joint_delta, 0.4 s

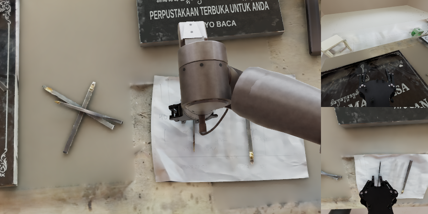R joints 81 63 -111 -113 146 31 -62, 310 -250 17, 0 0 -100, -3 -100 0, 19. L joints 7 20 -20 -117 3 54 -41, 475 342 138, 80 -20 -57, -26 -96 -2, 70. Camera 150 -172 757, 24 -3 -97, -6 -100 1

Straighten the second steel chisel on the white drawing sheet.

R500508497503493509505501
